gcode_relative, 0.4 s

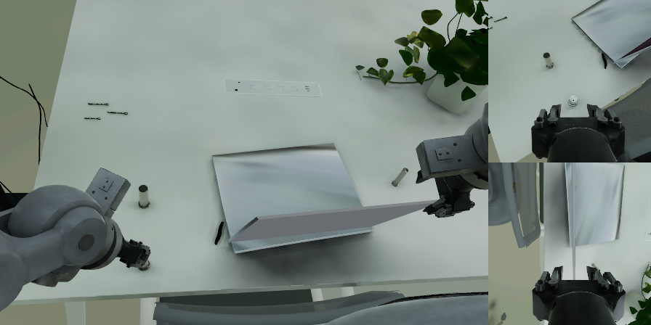R 328 -218 312, 31 -19 -93, 95 6 30, 45. L 335 252 133, 35 -21 -91, -50 -87 0, 51. Camera -3 197 847, 58 -18 -79, -10 -98 15

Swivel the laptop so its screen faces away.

T1 G91 G1 X0.2 Y-11.2 Z1.5 A-0.6 B-0.3 C0.2 S46.0
T2 G91 G1 X0.0 Y0.0 Z0.0 A0.0 B0.0 C0.0 S51.2
